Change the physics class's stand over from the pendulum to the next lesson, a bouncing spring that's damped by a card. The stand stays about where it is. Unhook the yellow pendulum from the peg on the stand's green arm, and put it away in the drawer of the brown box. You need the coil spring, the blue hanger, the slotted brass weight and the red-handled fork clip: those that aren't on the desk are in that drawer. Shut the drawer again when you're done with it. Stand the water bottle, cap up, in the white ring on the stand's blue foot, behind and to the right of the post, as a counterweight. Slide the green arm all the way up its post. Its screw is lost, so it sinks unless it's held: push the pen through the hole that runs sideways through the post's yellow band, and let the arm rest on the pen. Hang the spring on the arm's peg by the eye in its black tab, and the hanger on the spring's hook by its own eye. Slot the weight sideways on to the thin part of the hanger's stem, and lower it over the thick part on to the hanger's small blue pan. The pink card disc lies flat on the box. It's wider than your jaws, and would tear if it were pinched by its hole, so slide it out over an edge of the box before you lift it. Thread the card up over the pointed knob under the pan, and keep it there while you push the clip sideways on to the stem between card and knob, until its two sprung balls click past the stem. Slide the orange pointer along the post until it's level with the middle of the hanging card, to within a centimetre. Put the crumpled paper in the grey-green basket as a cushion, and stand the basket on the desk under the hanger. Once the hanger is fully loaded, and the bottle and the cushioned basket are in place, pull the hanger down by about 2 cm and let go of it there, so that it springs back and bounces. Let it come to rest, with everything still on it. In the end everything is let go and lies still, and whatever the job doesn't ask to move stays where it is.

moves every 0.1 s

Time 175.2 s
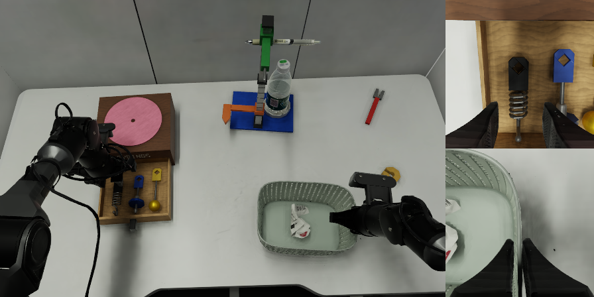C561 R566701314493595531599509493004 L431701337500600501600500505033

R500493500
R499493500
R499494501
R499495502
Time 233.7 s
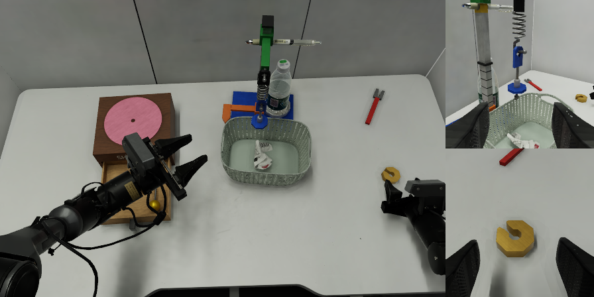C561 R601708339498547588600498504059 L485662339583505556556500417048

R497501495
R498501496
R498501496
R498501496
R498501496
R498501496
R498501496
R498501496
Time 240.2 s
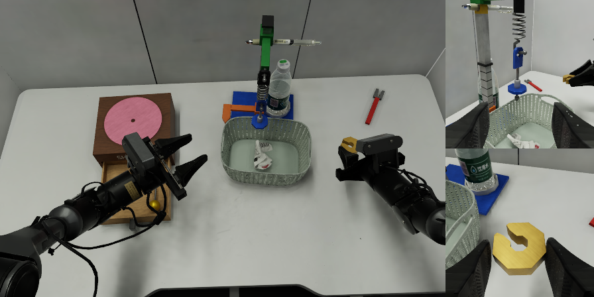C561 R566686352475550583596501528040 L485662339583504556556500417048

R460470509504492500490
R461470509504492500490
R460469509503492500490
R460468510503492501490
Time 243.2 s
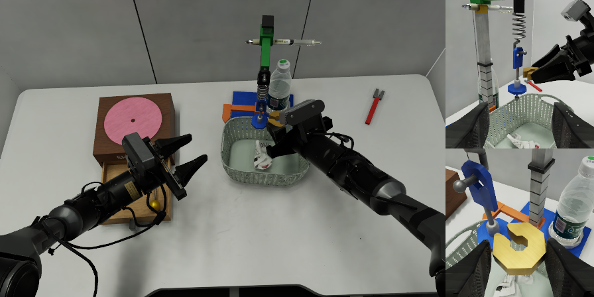C561 R526671359457548576587500548040 L485662339583504556556500417048

R499494501
R499496500
R500497500
R500497500
R500497500
R500497500
R500497500
R500497500
R500497500
R500497500
R500497500
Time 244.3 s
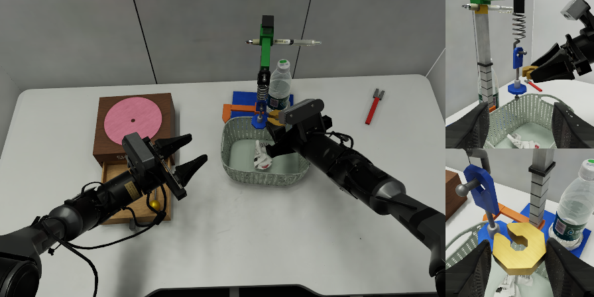C561 R526671360457548577587500549040 L485662339583504556556500417048

R500497500
R500497500
R499497500
R500497500
R500498500
R496496500
R492495501500499501490
R489495502
R488497503
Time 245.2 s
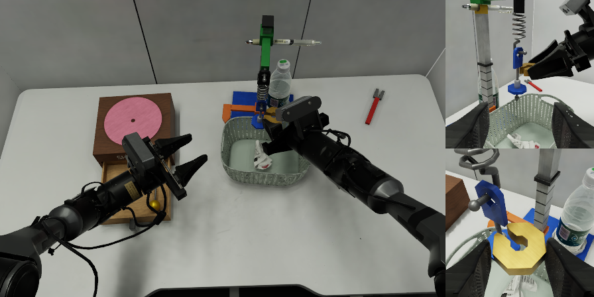C561 R523668360456547577587501549040 L485662339583504556556500417048

R488501503
R489504503
R493504502
R494504502
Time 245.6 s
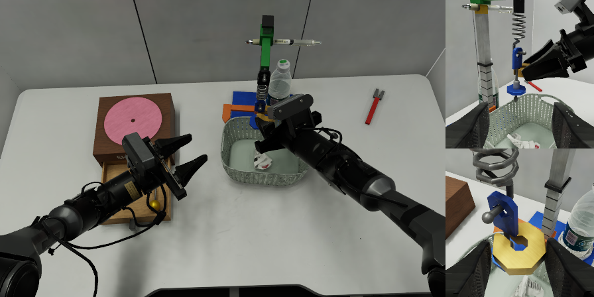C561 R520668361456547576587501550040 L485662339583504556556500417048

R494503503
R495504502
R495504502
R495504501
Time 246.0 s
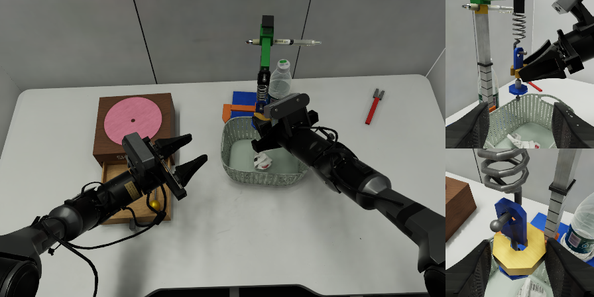C561 R518668361456547576587501549040 L485662339583504556556500417048

R495503502
R495503502
R496503501
R498504501
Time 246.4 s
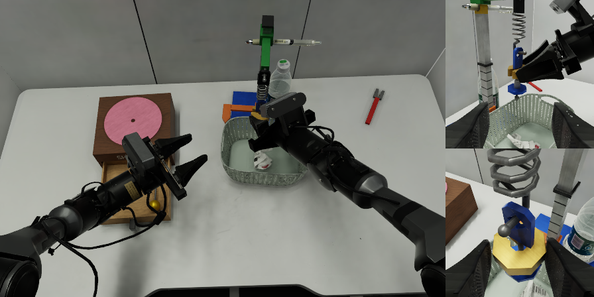C561 R517668362456547576587501549040 L485662339583504556556500417048

R499504500
R499503500
R499503500
R499503500
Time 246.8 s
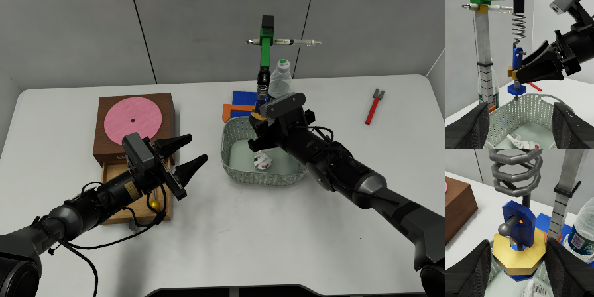C561 R517668362456547576587501549040 L485662339583504556556500417048

R499503501
R500503501
R500503501
R499503500
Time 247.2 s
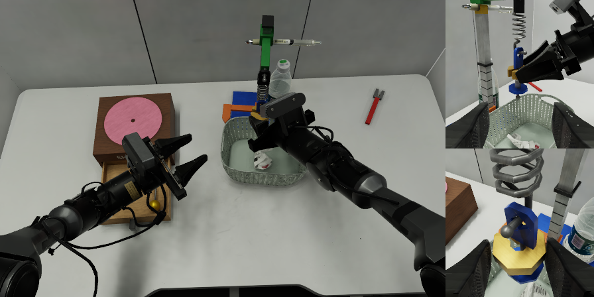C561 R517668362456547576587501549040 L485662339583504556556500417048

R500503500
R500503500
R499503500
R500503500
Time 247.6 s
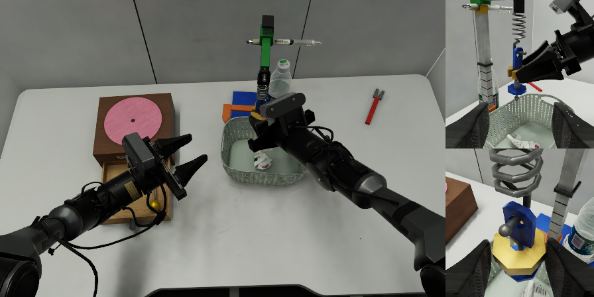C561 R517668362456547576587501549040 L485662339583504556556500417048

R500503501
R500503500
R500503500
R500503501
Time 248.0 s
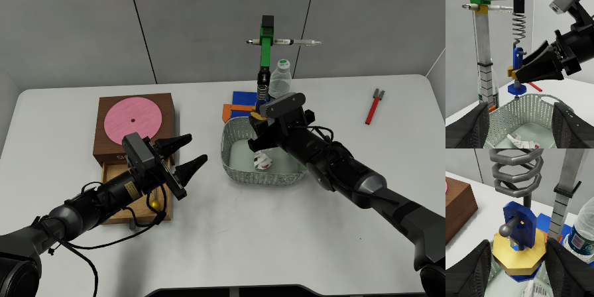C561 R517668362456547576587501549040 L485662339583504556556500417048

R500503501
R500503500
R500503500
R500503500
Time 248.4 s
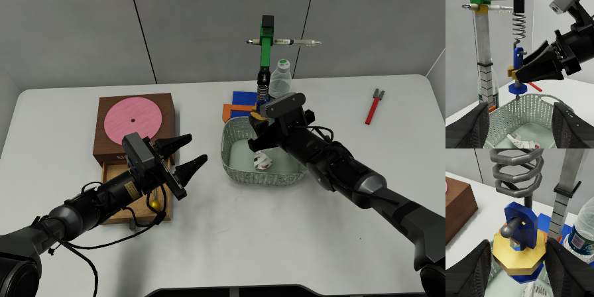C561 R517668362456547576587501549040 L485662339583504556556500417048

R500503500
R500503500
R500503500
R500503501
R500503501
R500502500
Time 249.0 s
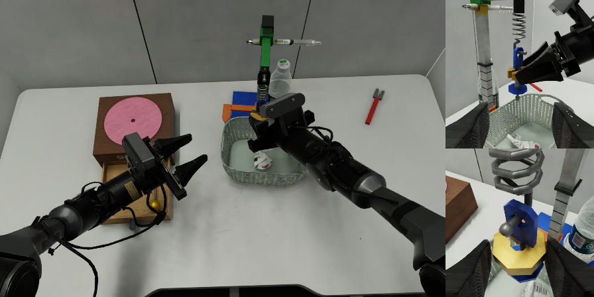C561 R517669362456548576587501549040 L485662339583504556556500417048

hold
hold
hold
hold
hold
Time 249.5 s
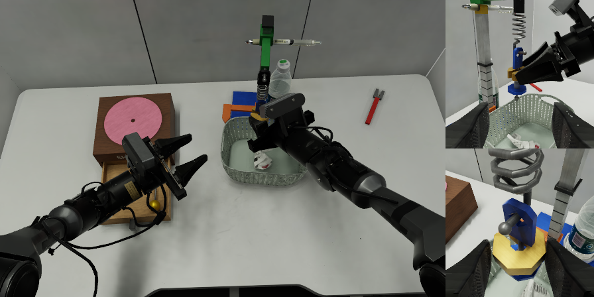C561 R517669362456548576587501549040 L485662339583504556556500417048

hold
hold
hold
hold
hold
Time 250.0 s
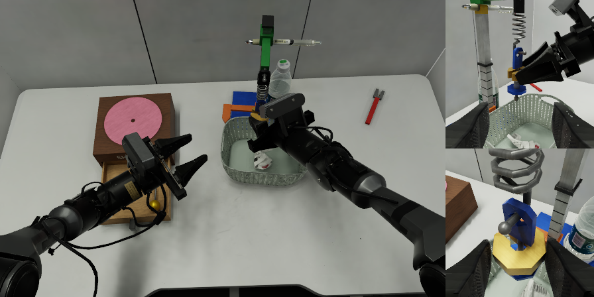C561 R517669362456548576587501549040 L485662339583504556556500417048

hold
hold
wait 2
R500501501
R501502502
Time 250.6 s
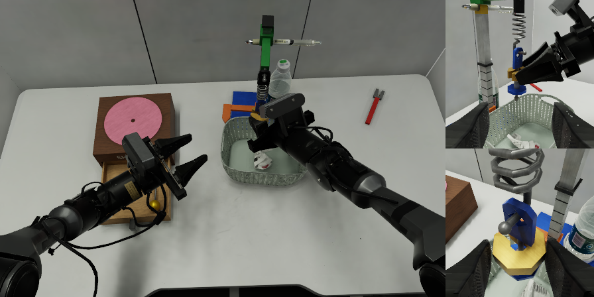C561 R517669362456548576587501549040 L485662339583504556556500417048

R501503502
R501503503
R501501502
hold
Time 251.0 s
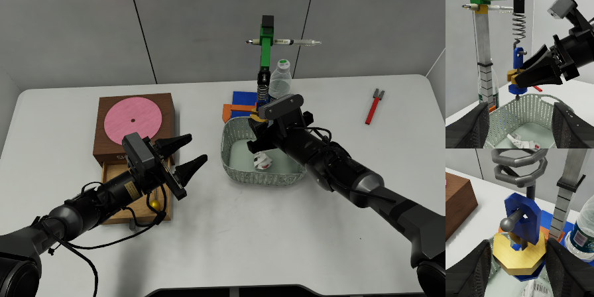C561 R516670362456549576587501550040 L485662339583504556556500417048

R501499501
R501499501
R501499501
R501499502
R501499501
R501499501
R501499501
R501499501
R501499501
R501499501
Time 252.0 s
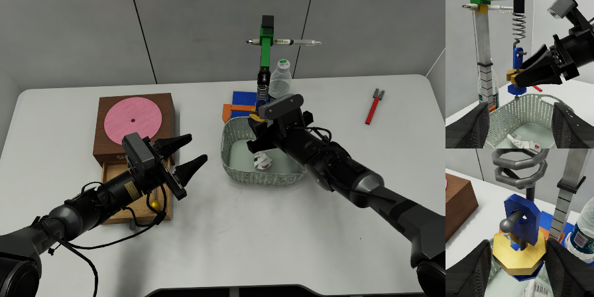C561 R516670362456548576587501550040 L485662339583504556556500417048

hold
hold
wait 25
R501499501
R502498501
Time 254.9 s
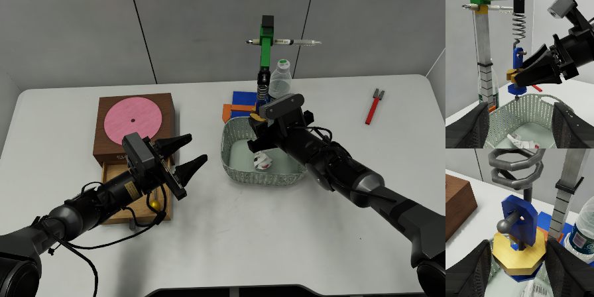C561 R517670362456548576587501550040 L485662339583504556556500417048

R502498501
R502497501
R501497501
R501497501
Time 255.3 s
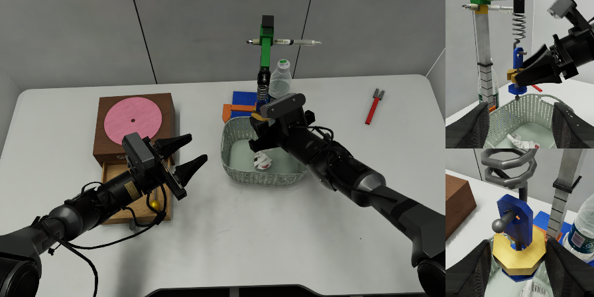C561 R517670362456548576587501550040 L485662339583504556556500417048

R501496501
R500496501
R500496501
R500496501
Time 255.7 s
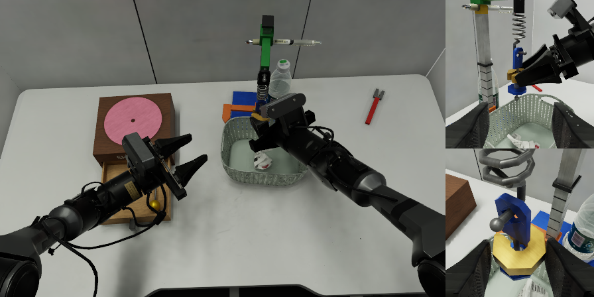C561 R517670362456548576587501550040 L485662339583504556556500417048

R500496501
R500496501
R500496501
R500497501
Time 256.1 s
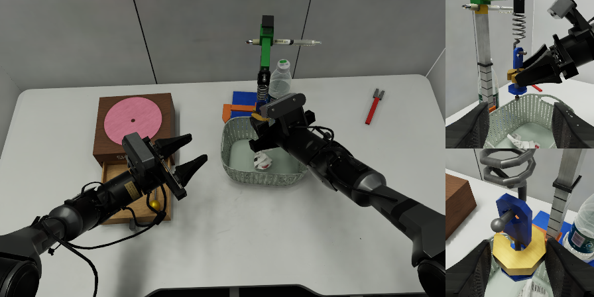C561 R517670362456548576587501550040 L485662339583504556556500417048

R500497501
R500497501
R500497500
R500497501
R500497501
R500497500
R500497500
R500498500
R500498500
R500498500
R500498500
R500498500
R500498500
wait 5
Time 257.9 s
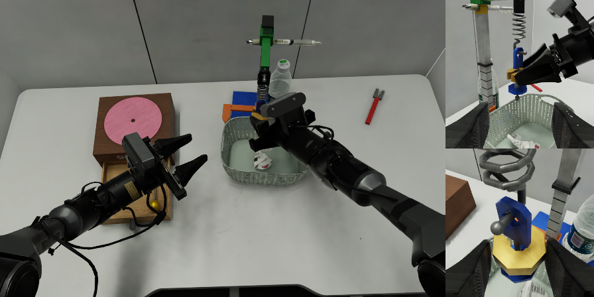C561 R517670363456548576587501550040 L485662339583504556556500417048

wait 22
R500502500499500500490
R500503500
R500505500
R500506501498500499490
R500509500
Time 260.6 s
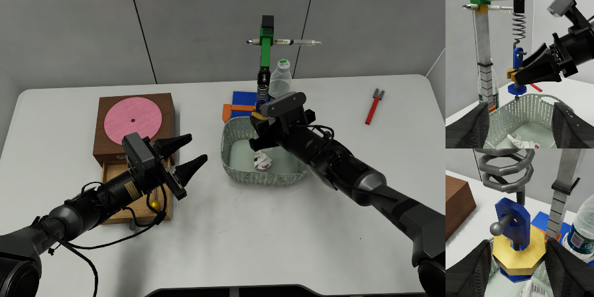C561 R517669363456548576587501550040 L485662339583504556556500417048

R500511500
R499516500
R499520500499500500490
R499520500
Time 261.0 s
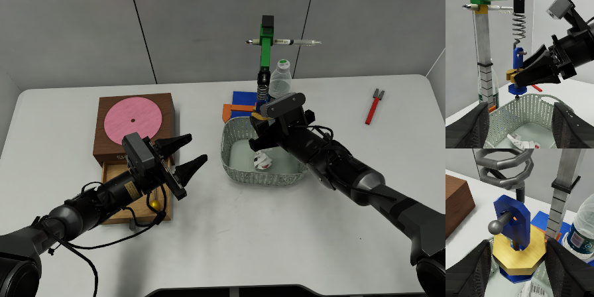C561 R517671363456548576587501549040 L485662339583504556556500417048

R499520499
R499519499
R498519499500500500490
R499520499
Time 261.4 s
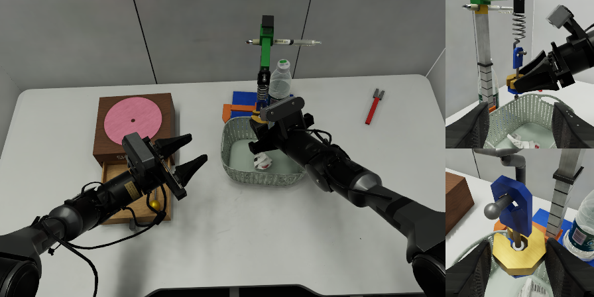C561 R517674363456548576587501549040 L485662339583504556556500417048

R499520499
R499517499
R499514498
R499512498
